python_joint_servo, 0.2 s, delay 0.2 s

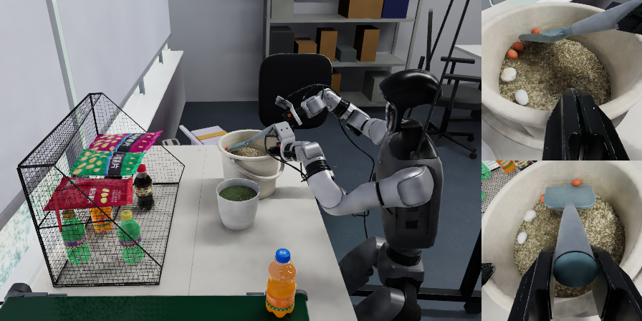R joints -36 -73 -13 7 100 66 -14, 355 -276 203, 83 21 -52, 5 -95 -31, 24. L joints -76 3 -34 13 -58 52 23, 350 -172 185, 60 -71 -38, -76 -65 1, 0. Camera 307 948 746, 11 -88 -47, -99 -12 0
right.servo_j([-0.626, -1.273, -0.233, 0.117, 1.746, 1.156, -0.241])
right.gripper.move(0.024)
left.servo_j([-1.329, 0.058, -0.596, 0.224, -1.011, 0.911, 0.404])
left.gripper.move(0.000)

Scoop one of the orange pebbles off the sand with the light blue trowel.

right.servo_j([-0.318, -1.151, -0.444, -0.103, 1.407, 0.967, 0.062])
right.gripper.move(0.000)
left.servo_j([-1.316, 0.060, -0.610, 0.231, -1.015, 0.933, 0.403])
